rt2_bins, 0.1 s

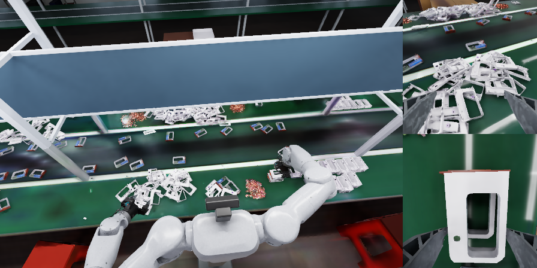R 397 -493 60, 1 0 -100, 100 2 1, 64. L 258 397 195, 76 -33 -57, -40 -92 0, 83. Camera -124 74 1224, 62 -4 -78, -9 -100 -2

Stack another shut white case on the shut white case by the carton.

0 128 129 124 128 128 128 100 128 128 128 128 128 128 0
